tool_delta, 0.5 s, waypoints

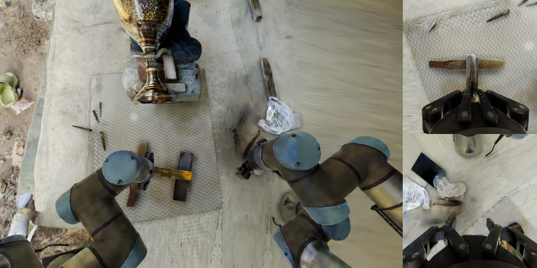R 230 638 47, 0 100 0, -60 0 -80, 80. L -115 721 10, 4 100 -1, 15 0 99, 9. Camera 820, 11 97 21, 99 -11 0

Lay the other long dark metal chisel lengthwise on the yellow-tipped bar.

R500500500500500500501 L500500498500500500513
